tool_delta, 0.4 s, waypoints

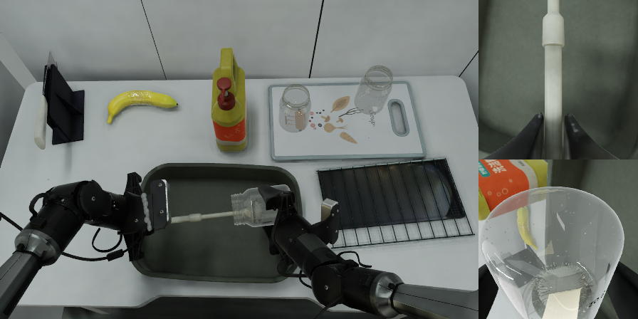R 17 731 269, -46 51 72, 6 83 -55, 77. L -192 733 248, 32 93 17, 11 14 -98, 15. Camera 869, -4 89 46, 100 5 0

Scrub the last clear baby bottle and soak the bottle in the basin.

R500500500500500500478 L559495520502500499485
